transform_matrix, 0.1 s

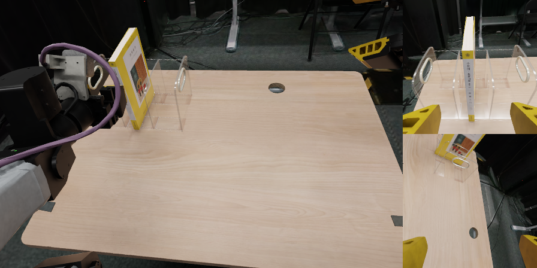R 361 -173 327, 42 77 -48, 81 -8 59, 78. L 332 272 214, 97 -1 -26, -1 -100 0, 59. Camera -70 -1 554, 65 14 -74, 12 -99 -8
right matrix: -0.411 0.807 0.424 0.361 0.636 -0.080 0.768 -0.173 0.653 0.586 -0.480 0.327; gripper: 0.078
left matrix: 0.259 -0.005 0.966 0.332 0.002 -1.000 -0.006 0.272 0.966 0.004 -0.259 0.214; gripper: 0.059

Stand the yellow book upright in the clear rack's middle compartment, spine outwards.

right matrix: -0.411 0.807 0.424 0.361 0.635 -0.080 0.768 -0.173 0.654 0.585 -0.480 0.327; gripper: 0.079
left matrix: 0.261 -0.017 0.965 0.329 -0.009 -1.000 -0.015 0.272 0.965 -0.005 -0.261 0.216
